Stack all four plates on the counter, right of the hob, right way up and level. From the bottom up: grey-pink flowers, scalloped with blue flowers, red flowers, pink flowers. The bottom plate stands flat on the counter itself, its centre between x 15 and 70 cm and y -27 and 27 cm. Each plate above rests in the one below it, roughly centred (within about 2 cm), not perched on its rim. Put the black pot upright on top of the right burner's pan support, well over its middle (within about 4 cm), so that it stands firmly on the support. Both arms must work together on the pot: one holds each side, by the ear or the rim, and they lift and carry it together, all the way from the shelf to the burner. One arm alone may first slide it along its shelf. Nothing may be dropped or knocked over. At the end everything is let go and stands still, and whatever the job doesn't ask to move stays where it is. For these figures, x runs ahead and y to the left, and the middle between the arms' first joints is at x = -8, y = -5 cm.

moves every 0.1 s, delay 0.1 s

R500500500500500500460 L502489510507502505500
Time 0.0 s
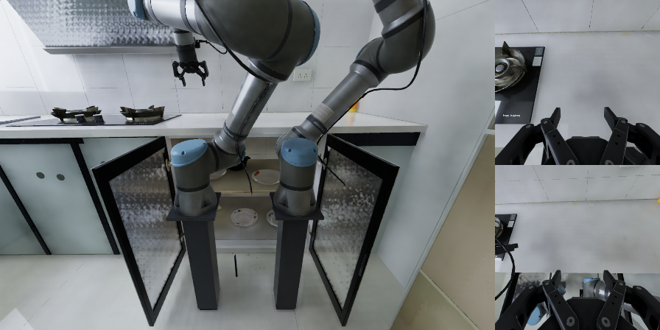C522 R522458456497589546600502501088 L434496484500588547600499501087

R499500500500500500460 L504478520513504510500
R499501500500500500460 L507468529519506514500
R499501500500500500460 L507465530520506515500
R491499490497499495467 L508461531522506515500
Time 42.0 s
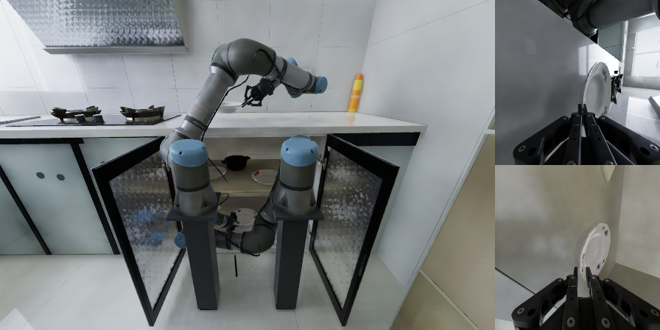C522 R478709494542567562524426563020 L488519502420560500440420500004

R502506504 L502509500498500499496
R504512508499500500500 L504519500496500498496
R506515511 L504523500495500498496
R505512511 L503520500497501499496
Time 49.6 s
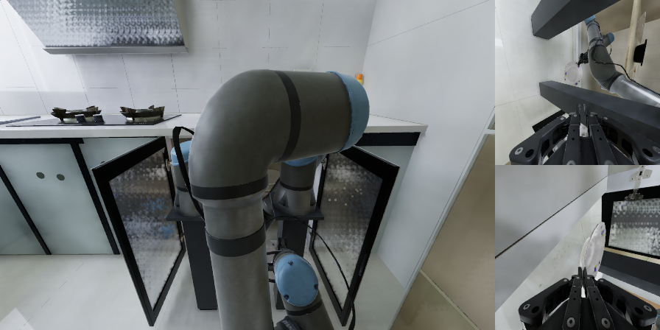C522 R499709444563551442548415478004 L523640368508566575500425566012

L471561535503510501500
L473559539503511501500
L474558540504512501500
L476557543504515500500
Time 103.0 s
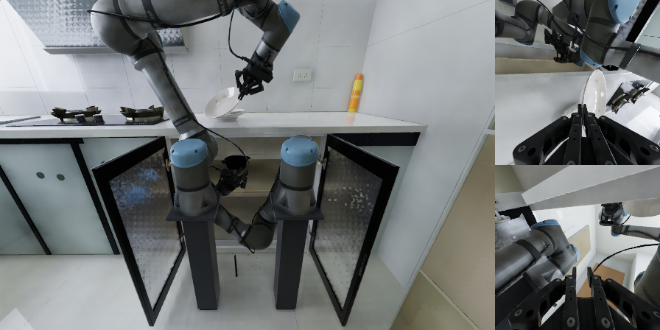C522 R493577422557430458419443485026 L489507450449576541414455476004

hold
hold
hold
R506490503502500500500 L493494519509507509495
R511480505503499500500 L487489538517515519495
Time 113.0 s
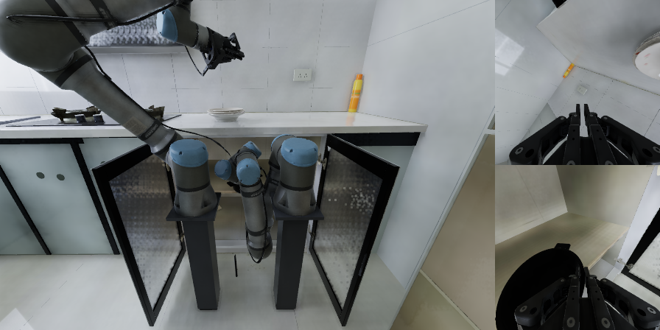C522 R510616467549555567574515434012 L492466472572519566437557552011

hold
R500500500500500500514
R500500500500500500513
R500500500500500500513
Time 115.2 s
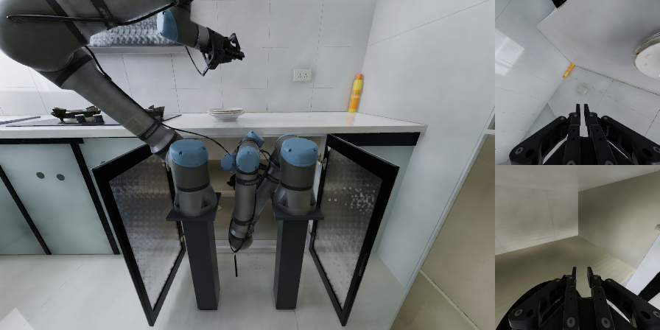C522 R516592482546529584589494454025 L492466472572520566437557552011

R455473502506471475500
R447480499504471476500
R442493491501474483500
R444501486499476488500
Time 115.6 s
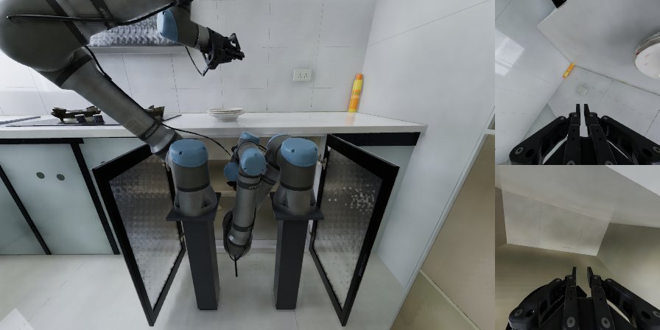C522 R500585482522514596594471483025 L492466472572520566437557552011

R449506479498480493500
R453506477499482494500
R458505473500485496500
R460504471501485497500
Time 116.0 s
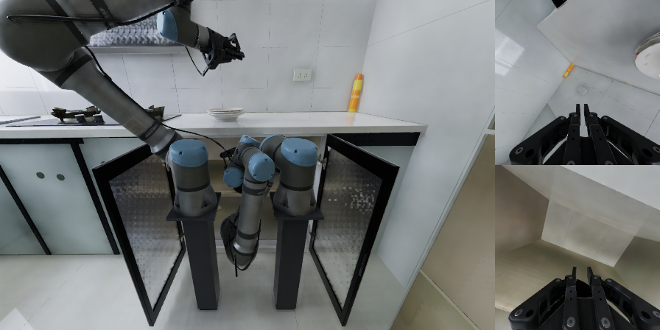C522 R480586473496514599592461509025 L492466472572520566437557552011

R466497463506487498500
R471491459510488499500
R485473460516493506500
R496460465518497511500
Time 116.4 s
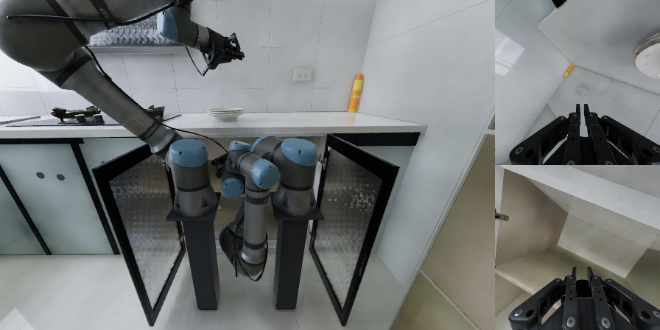C522 R470583459482504598590460518025 L492466472572520566437557552011

R505442471522499517500
R506435476522498518500
R501434479521494521500
R495439479518490522500
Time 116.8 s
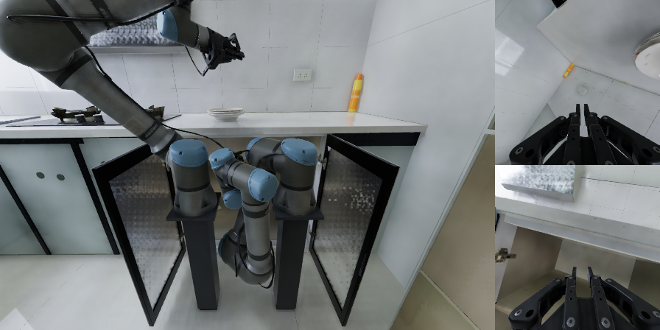C522 R472561450482474595597478512025 L492466472572520566437557552011

R490447478515488520500
R490452479513488516500
R492454479513489511500
R494453478514490508500
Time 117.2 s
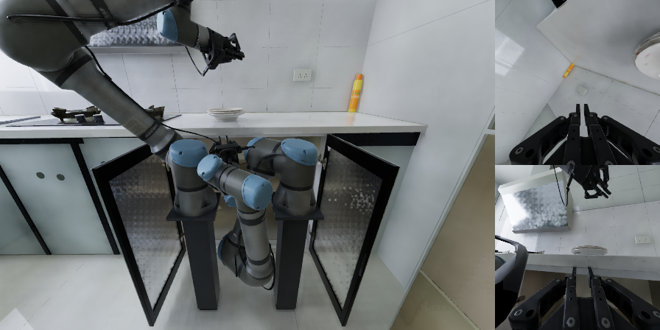C522 R469543442477453585597497525025 L492466472572520566437557552011

R498453475517494504500
R502453473518498502500
R508456469520503501500
R511458466520505501500
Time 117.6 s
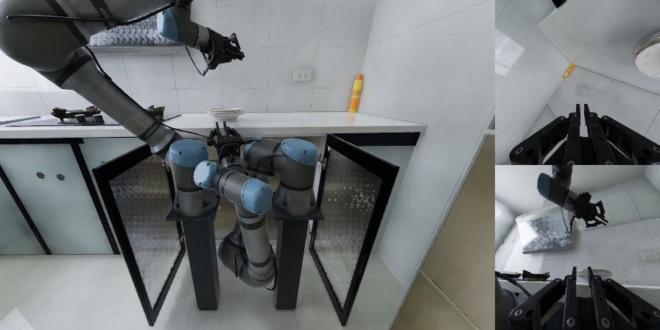C522 R470526433476435572596496528025 L492466472572520566437557552011

R514462459520508501500
R515465454520510500500
R516469442521513500500
R516472434521515500500
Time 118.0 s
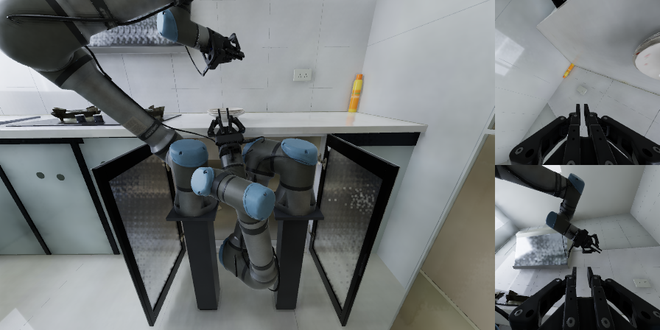C522 R476513417485418555599492514025 L492466472572520566437557552011

R514476426521518500500
R512479425520520500500
R510483424520522501500
R509485424519523501500
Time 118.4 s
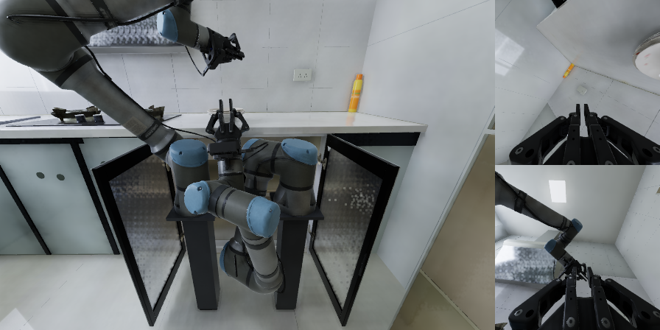C522 R482505390497406535599492488025 L492466472572520566437557552011

R508485423520525502500
R509484423521526503500
R511482425524528504500
R512481426526529504500
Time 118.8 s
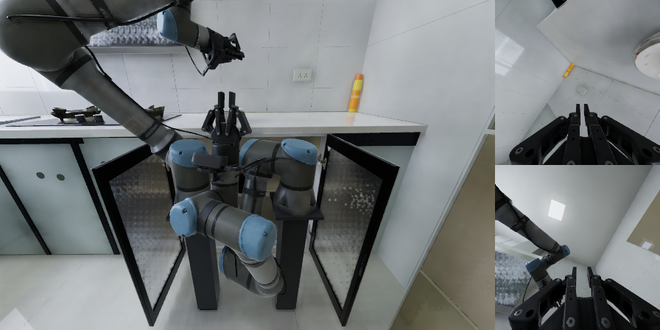C522 R485500366507401512591502460025 L492466472572520566437557552011

R508487454517518503500
R503495479507507501500
hold
hold
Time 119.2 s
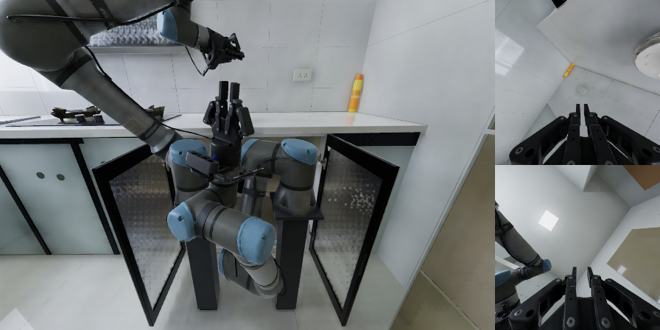C522 R488496351511401492581514443025 L492466472572520566437557552011

hold
R505495479512510502500
R510489459523519504500
R515488450533525506500
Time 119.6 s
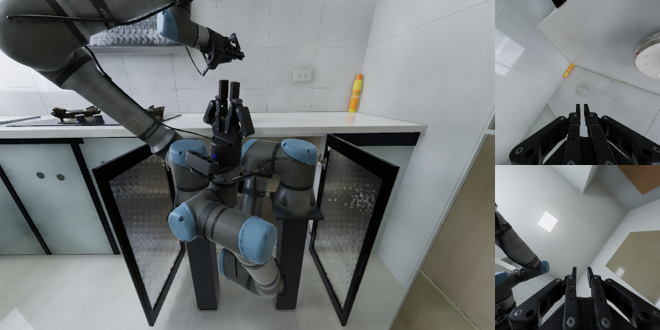C522 R489495347512402483577519440025 L492466472572520566437557552011

R515492455533523506500
R513500461533521508500
R512505463533519509500
R509513469532516510500
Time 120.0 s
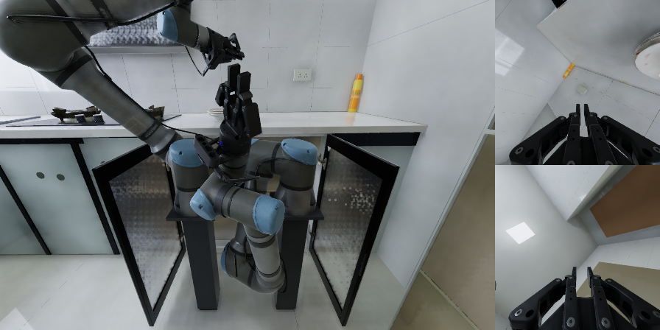C522 R495493329509423437552557437025 L492466472572520566437557552011

R510517474531515510500
R506522478528512511500
R506524481526510512500
R502522487520506509500
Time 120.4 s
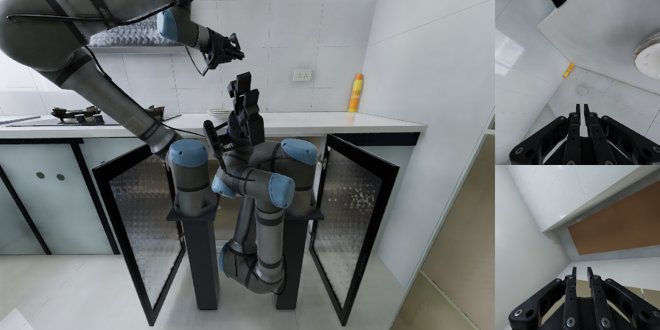C522 R498500320506452412533584456025 L492466472572520566437557552011

R503518492515504507500
R499499493507502502500
R497482492502502499500
R492460490498503495500
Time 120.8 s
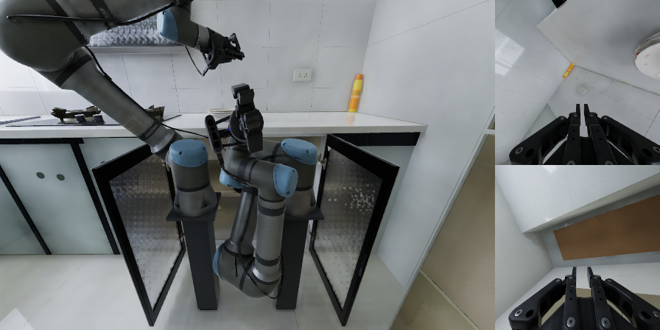C522 R498502317504464407527590466025 L492466472572520566437557552011

R490451488498504493500
R483441492500507493500
R477439496502509493500
R471437504506510494500
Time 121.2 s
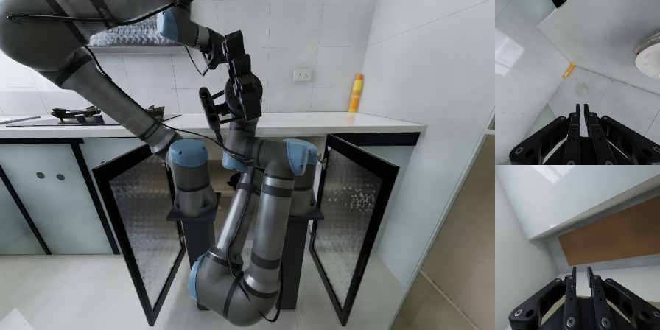C522 R492482314493464407532588464025 L492466472572520566437557552011

R470438508509510494500
R472438516512510493500
R475438519514509492500
R478438522516509489500
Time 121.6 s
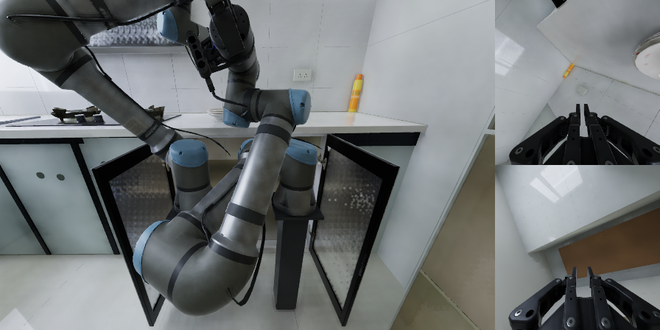C522 R482460318479478405536589472025 L492466472572520566437557552011

R480439522518509487500
R484440526519510485500
R484441529521511484500
R490445532522510482500
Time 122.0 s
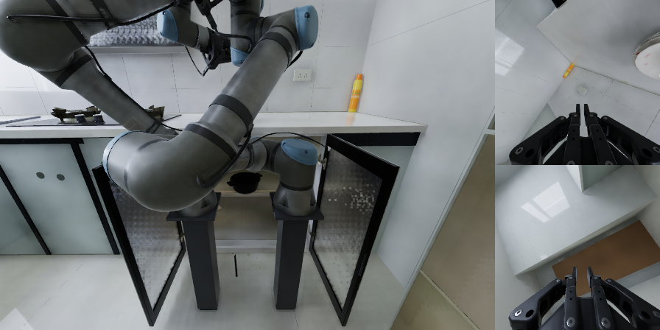C522 R474438326466507406549586489025 L492466472572520566437557552011

R495449533522509481500
R501456534522508481500
R504460534521508482500
R508467535521507482500
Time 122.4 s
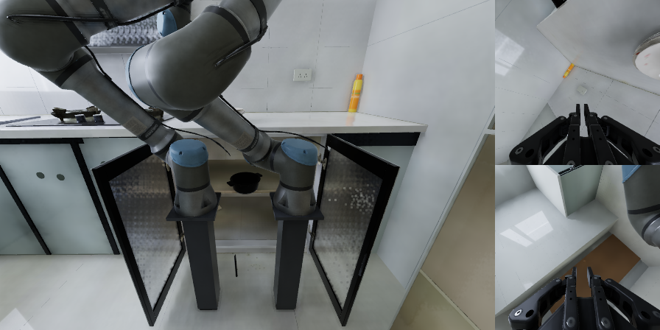C522 R473421338462541417568573506025 L492466472572520566437557552011

R510471536520507483500
R512477537520506483500
R513480536519506484500
R512486538519506484500
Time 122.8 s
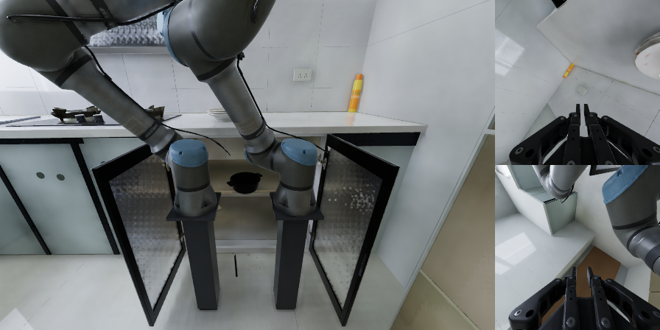C522 R477412351468568434582554516025 L492466472572520566437557552011

R512489541519507485500
R512496543519508485500
R514500544519509485500
R515507544519509485500
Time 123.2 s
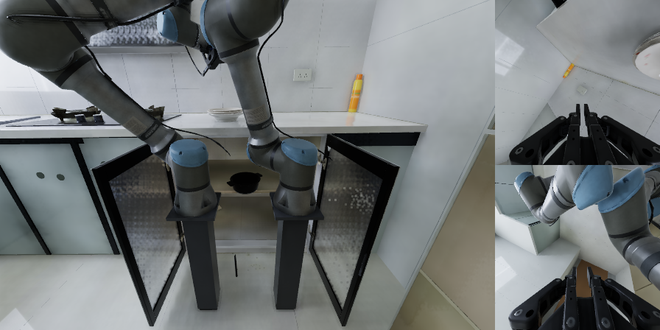C522 R480409364476585453591536519025 L492466472572520566437557552011

R516511545519508485500
R516518549519510484500
R517524553518512484500
R511517535511509490500
